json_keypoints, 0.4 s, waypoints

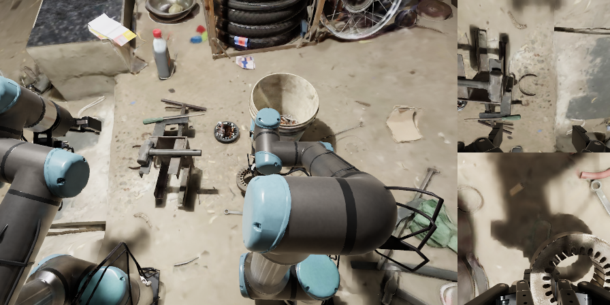R 419 -184 66, 1 3 -100, -76 64 1, 28. L 376 337 411, 44 1 -90, 0 100 1, 88. Camera -120 -47 1004, 56 -2 -83, -7 -100 -2
{"right": {"points": [417.6, -187.7, 186.3, 437.3, -199.7, 66.0, 400.3, -168.5, 66.6]}, "left": {"points": [322.9, 336.2, 518.8, 376.2, 390.6, 411.6, 375.9, 283.0, 410.8]}}

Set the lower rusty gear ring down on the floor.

{"right": {"points": [434.2, -138.9, 155.3, 442.6, -144.5, 35.3, 427.2, -131.5, 35.3]}}
